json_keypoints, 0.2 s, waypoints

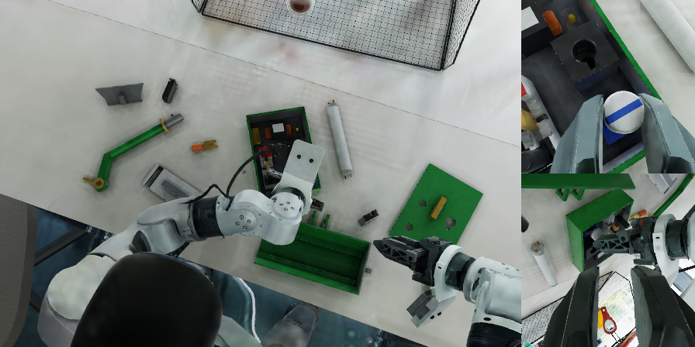R 239 -218 155, 17 77 -62, -45 62 65, 20. L 334 -67 60, 70 -3 -71, -4 -100 0, 19. Camera 83 -81 889, 26 10 -96, 33 -95 -1
{"right": {"points": [218.1, -310.1, 229.5, 247.9, -230.4, 142.5, 230.1, -205.6, 168.4]}, "left": {"points": [250.0, -63.4, 145.4, 333.5, -86.1, 59.9, 335.0, -46.9, 60.0]}}

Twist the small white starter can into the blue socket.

{"right": {"points": [218.2, -310.0, 229.4, 247.8, -229.8, 142.9, 230.3, -205.6, 168.2]}, "left": {"points": [251.6, -62.3, 142.8, 335.1, -77.9, 57.0, 335.9, -50.7, 57.1]}}
